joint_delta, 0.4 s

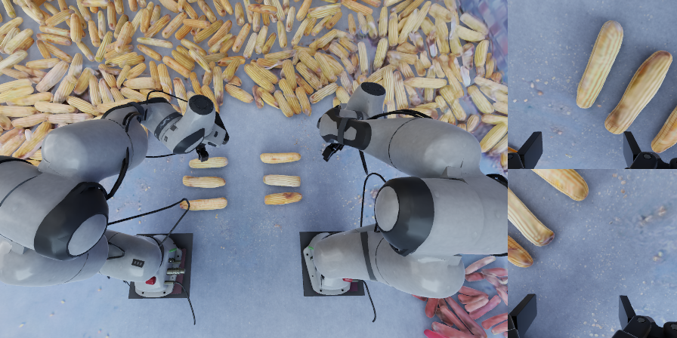R joints 14 -7 -21 -152 0 135 -47, 369 -363 215, -17 6 -98, 63 -76 -15, 78. L joints -15 -1 -12 -147 20 139 22, 396 177 213, 2 24 -97, -91 -40 -12, 77. Camera -9 -48 1165, 32 0 -95, -1 -100 0

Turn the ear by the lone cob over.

R517641505579541495415499 L468647483611573453518501
